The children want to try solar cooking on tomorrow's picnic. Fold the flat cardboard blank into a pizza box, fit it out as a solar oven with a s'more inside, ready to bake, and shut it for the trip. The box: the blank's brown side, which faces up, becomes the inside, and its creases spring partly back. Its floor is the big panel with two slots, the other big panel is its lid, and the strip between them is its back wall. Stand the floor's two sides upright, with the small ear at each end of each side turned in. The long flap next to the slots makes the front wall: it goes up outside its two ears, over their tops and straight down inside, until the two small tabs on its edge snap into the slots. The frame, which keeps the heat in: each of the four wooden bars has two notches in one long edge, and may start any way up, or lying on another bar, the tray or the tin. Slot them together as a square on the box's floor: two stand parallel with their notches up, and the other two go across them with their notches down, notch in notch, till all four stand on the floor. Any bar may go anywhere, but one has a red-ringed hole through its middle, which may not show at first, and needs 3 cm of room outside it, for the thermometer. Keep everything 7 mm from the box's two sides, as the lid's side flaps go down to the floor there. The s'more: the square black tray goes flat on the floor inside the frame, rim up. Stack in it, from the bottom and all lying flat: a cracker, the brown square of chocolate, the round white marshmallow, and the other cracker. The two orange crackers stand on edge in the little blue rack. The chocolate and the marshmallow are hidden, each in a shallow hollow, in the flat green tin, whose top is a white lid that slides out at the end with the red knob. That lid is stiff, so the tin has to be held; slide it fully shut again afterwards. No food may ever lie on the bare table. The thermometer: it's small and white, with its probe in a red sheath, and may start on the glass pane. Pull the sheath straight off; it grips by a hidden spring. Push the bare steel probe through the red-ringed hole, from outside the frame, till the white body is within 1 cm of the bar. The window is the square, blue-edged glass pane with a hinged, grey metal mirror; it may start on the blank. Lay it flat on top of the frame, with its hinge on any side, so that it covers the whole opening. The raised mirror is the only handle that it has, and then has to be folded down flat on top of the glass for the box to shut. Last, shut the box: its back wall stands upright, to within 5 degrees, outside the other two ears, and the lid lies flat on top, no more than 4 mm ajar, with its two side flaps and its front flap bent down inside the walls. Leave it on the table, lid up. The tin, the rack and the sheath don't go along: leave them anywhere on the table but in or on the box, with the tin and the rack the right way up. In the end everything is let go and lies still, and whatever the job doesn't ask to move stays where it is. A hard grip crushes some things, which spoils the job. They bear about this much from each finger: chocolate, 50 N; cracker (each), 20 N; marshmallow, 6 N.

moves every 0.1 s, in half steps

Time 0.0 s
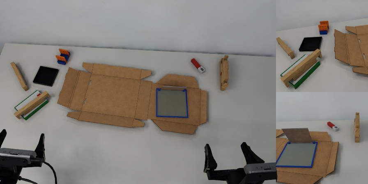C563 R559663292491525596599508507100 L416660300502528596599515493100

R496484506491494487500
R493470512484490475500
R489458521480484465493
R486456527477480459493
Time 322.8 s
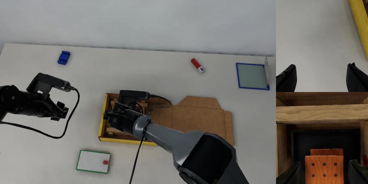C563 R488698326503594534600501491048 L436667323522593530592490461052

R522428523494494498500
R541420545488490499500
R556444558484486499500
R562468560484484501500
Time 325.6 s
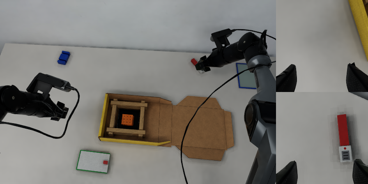C563 R560687376464588530587520545057 L436667323522593530592490461052

R517488511508492505500
R511488509506494504500
R509488507506494504500
R507490508506494504500
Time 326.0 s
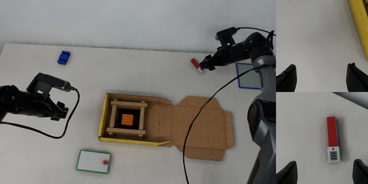C563 R564686377463587533586519547057 L436667323522593530592490461052

R509490507506494506500
R507490508506494506500
R502490506504496504500
R496492502502496504500
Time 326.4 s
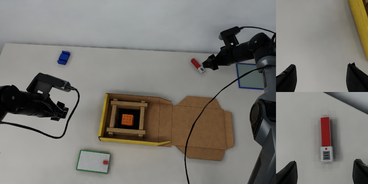C563 R566686378462586535586518549057 L436667323522593530592490461052

R490492503
R490492503
R490492503
R490492501
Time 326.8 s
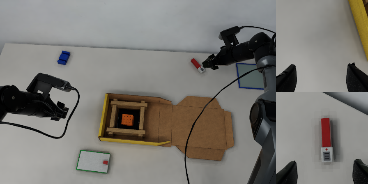C563 R566686378462586535585518549057 L436667323522593530592490461052

R492494501
R494496500
R498496500
hold
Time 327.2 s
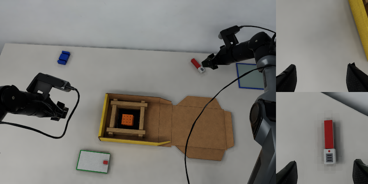C563 R565685378460585535584519550057 L436667323522593530592490461052

hold
hold
R494524506500500500488
R491546513500500500488
R487562515500498500481
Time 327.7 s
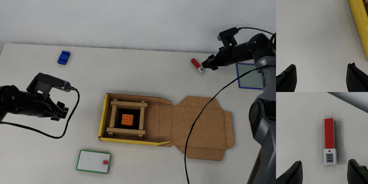C563 R565689379459585533584520550043 L436667323522593530592490461052

R487562515502500498486
R487552515502500498493
R489532511
R491528509
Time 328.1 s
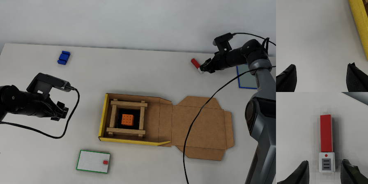C563 R564696380459585533584521550032 L436667323522593530592490461052

R493524509
R493524509
R492520507
R492520505
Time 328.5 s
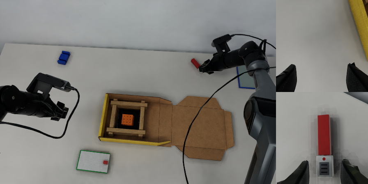C563 R564699381459585533584520551032 L436667323522593530592490461052

R492522505
R492524505
R492526505
R494520502
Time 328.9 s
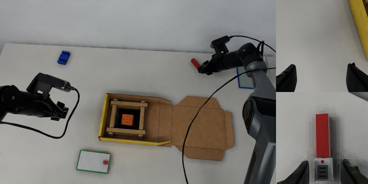C563 R563701381459585534584520551032 L436667323522593530592490461052

R494512502
R494508502
R496506500
R494506500
R494506502502500500477
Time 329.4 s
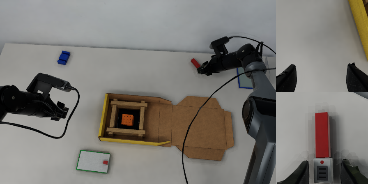C563 R563703381460585534584520551027 L436667323522593530592490461052

R496504502500500500477
R498502500500500500489
R500502500500500500492
R500502500500500500492
R500502500500500500492
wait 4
R500490498 L521492521503490492500
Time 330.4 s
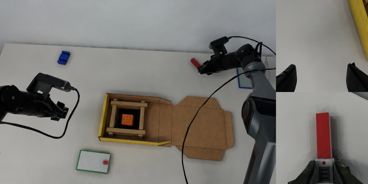C563 R563703382460585534584520551018 L436667323523593530592490462052

R500476498 L543484541505482482500
R500474498 L547482547507482480500
R488450495500500502490 L554476555506478476500
R478426495500498504490 L560472558506476474500
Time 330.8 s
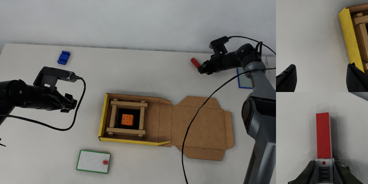C563 R562701381459585534584520550018 L443666330529590534594481470052

R476424496 L551476551507480478500
R455432491501496510490 L549476545505482478500
R437442486501496514490 L549478543505482478500
R421448481501494518490 L551476545504480476500
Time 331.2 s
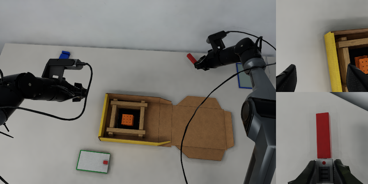C563 R555693381455583534582524551018 L451664336536585538593470480052

R437460484499496514490 L538480536503484482500
R437458482499496516490 L538480534503484482500
R432454478499496516490 L542478535503484480500
R420448473499496520490 L551476541502482476500
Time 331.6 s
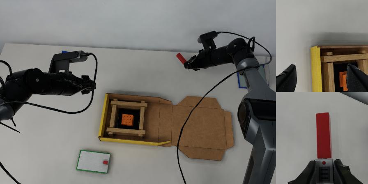C563 R544689378447579532579532553018 L457662341540582542591461488052

R441456480501496516490 L538480534503486482500
R438454478501496516490 L538480532501486482505
R434452474499496518490 L542480533501484480505
R426446471499496520490 L551476537500482476500
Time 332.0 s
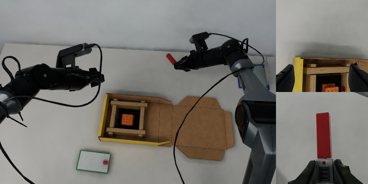C563 R533685374440574530575540553018 L463661346545578544588452496057

R445454480501496514490 L538480530501486482500
R442452476501496514490 L538480528501486482500
R438450470499496516490 L542480529501486480500
R430446467497498520490 L548478533498482476500
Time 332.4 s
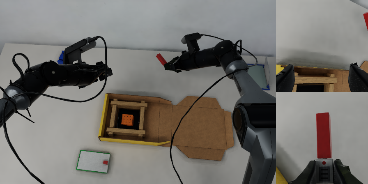C563 R523681370434570527571546554018 L470660350549574547582443504057

R444454474499498516490 L538480528501486480500
R444452472499498516490 L538480526499486480500
R442450468497498518490 L542480527499486480500
R438446464497498520490 L546478529499484478500
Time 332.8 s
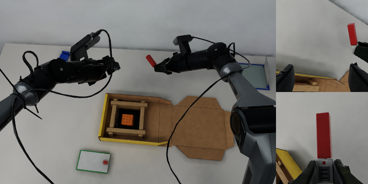C563 R515677366428565525566552554018 L475660353552570549577437510057

R448452471499498516490 L536480524499486482500
R456456473499498514490 L531482520499488484500
R464458476499498512490 L527482518501490484500
R468462476499500512490 L527482516501492486500
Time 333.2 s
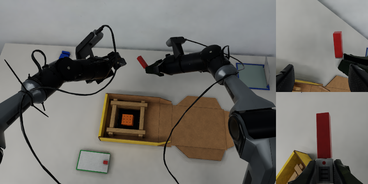C563 R506672361423559523561559553018 L481659356554567551569430518057

R473464480501500510490 L523484515501492488500
R477466483501500510490 L521484513501494490500
R481468487503500508490 L517484511501494492500
R483470489502500506490 L515484511501496492500
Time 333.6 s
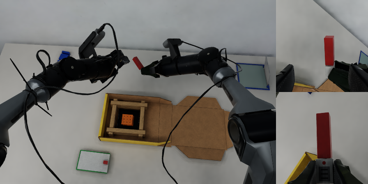C563 R503670359421557522559562552018 L483659357555565552565427521057

R485470489502498506490 L515484511502496494500
R485470489502498506490 L513484511502496494500
R485470487502498506490 L515484509502496494500
R487472489 L511486507504498496500
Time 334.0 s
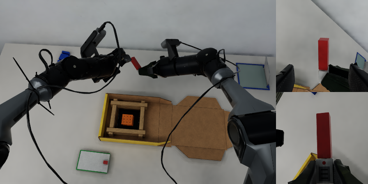C563 R501669357420555522558563551018 L485659358556564552563426524057

R491476493 L506486506
R496478496 L504486506
R498478498 L504488506
R498478498 L504488506
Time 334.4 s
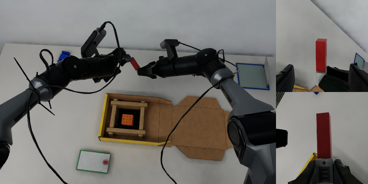C563 R500668357419555522557564551018 L485659358556564553562425524057

R500478498 L504486506
R500482498 L502488504
R498488498 L502492502
R500494498 L500496500
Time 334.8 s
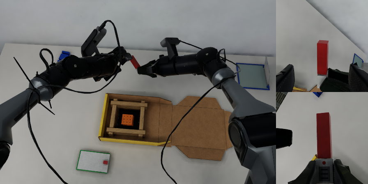C563 R500666357419554523557563553018 L486658359557563554562425523057

hold
hold
hold
L513512513498502498485
L522522523498504498485
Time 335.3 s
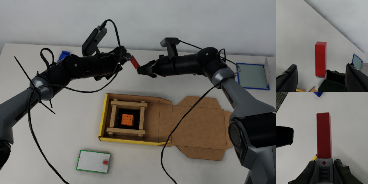C563 R500666356419554522557564553018 L487658360557562554562424522046

L522526523498504498492
L519530519496504500492
L517528517496502500492
L517524515
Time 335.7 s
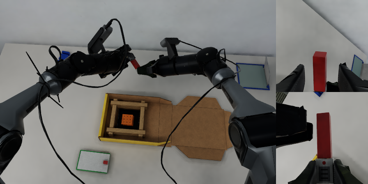C563 R500666356419554522556564553018 L490662364558562552562424522035

L515520509
L513518509
L511516509
L511516509
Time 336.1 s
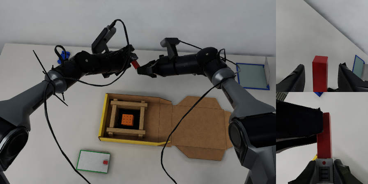C563 R500666356419554522556564553018 L492664365558563552562424522035

L511516509
L511516509
L506512506
L504508502
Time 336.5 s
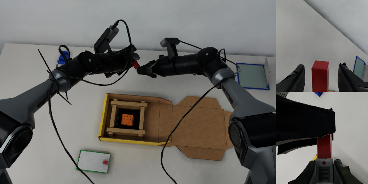C563 R500666356419554522556564553018 L493666366558563552562424522035

L502506500
L500506500
L500506500500502500473
L500506500500502500473
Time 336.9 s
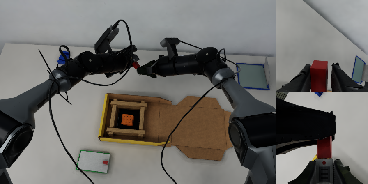C563 R500666356419554522556564553018 L494666366559562552562424522022

L498506500498500500486
L498504500498500500494
L498504500498500500494
L498504500498500500494
L498504500
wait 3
L496500504
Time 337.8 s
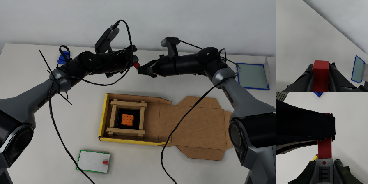C563 R500666357419554522556564553018 L494666366559562551562424521014

L491498511
L489496517
L483496521
L480494527
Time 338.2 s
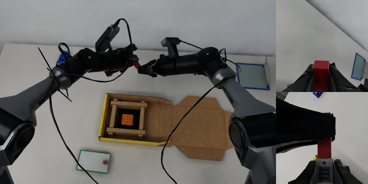C563 R500666357419554523557564552018 L494666367561563548562424521014

L476492532504496500490
R498500496 L470490536506492502490
R498500494 L467488540508490501490
R498502494 L463488545510486503490
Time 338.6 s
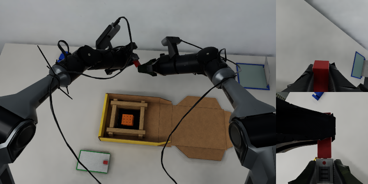C563 R500665358419553524557564551018 L494665368561563547562425520014

R497502492 L459488549510484503490
R497504492 L459488547512482503490
R497504490 L455488551512482501490
R497504490 L457488549512484501490
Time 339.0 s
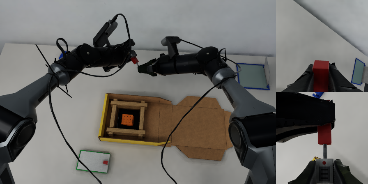C563 R500665358419554524557563553018 L492664371559563551562425521014

R498502494 L465490540510488501490
R498502496 L470490536508490501490
L478492530506494502490
R502502506 L485492523
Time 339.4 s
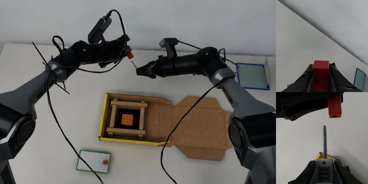C563 R499665355418553520555564554018 L487664376556562555562425522014

R507502512500508500490 L491488515
R507502512500508500490 L494488506
R507502512500506500490 L498490502
R507500512 L498490502
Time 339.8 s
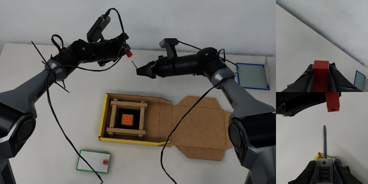C563 R499666355418554521555564553018 L487664377556562556562424522014

R505498508 L498490502
R500498506 L498490502
R500498504 L498492502
L498492500
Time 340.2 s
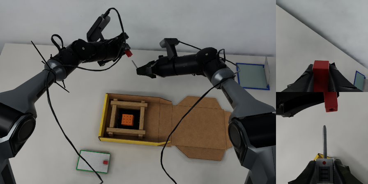C563 R499666356418554521556564553018 L487664378556562556562424522014

L500494500
L500494500
L500494500
L500494500
L500494500
L500496500
R507516489507494491490 L481518491495504508490
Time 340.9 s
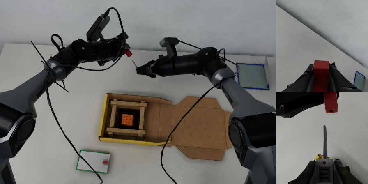C563 R499665356418553522556564553018 L487664378556562556562424522014

R515528479513488483490 L461542483487506517490
R518536473517484479490 L452554477481508521490
R522540466519480477490 L444564470477506524490
R524540462520476475490 L439570464474506524490
